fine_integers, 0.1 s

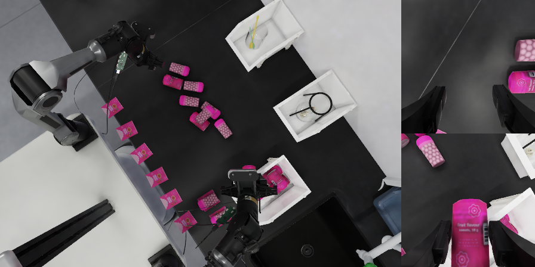R 415 -182 143, 44 25 -86, 83 -49 27, 41. L 352 348 77, 2 4 -100, 56 -83 -2, 51. Camera 336 -26 935, 4 6 -100, 82 -57 0
41539,-18238,14275,25800,15736,8188,4073,35205,34812,7663,-29687,-9179,-507,5148

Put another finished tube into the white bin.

40396,-24546,13951,25747,16448,7259,3052,35188,34814,7654,-29679,-9206,-481,5240
